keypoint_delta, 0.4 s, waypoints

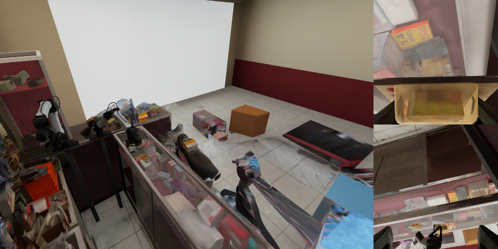R -961 818 1107, 34 91 23, -41 -7 91, 74. L -516 1009 1334, -18 89 42, -92 -1 -38, 60. Camera 1142, 0 50 87, 100 0 0

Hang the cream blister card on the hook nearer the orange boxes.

R500500500501500496498500504 L420438418529520446473504489
